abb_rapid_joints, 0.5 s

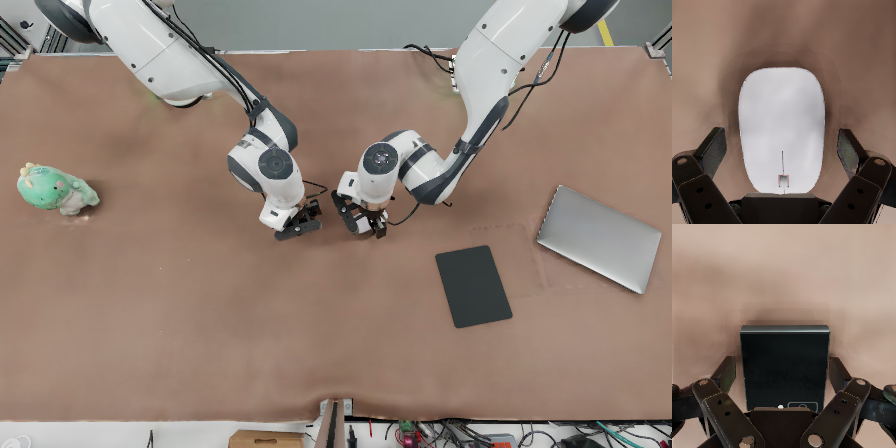R joints 24 40 17 -104 -20 142 36, 492 -106 7, 0 0 -100, 30 -95 0, 84. L joints -24 40 -19 -105 21 143 10, 485 106 12, 0 0 -100, -90 -43 0, 85. Camera 826 27 938, -33 -2 -94, 0 100 -2
T_ROB_R: MoveAbsJ [23.5,40.2,17.1,-103.6,-19.7,142.5,36.5], vmax, fine, tool0;
T_ROB_R: g_MoveTo 84.4;
T_ROB_L: MoveAbsJ [-23.8,40.0,-18.9,-104.7,20.5,142.5,9.7], vmax, fine, tool0;
T_ROB_L: g_MoveTo 84.8;

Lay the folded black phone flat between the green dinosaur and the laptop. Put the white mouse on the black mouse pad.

T_ROB_R: MoveAbsJ [23.5,39.7,17.1,-104.4,-19.7,142.7,36.6], vmax, fine, tool0;
T_ROB_L: MoveAbsJ [-23.8,40.0,-18.9,-104.9,20.6,142.8,9.7], vmax, fine, tool0;
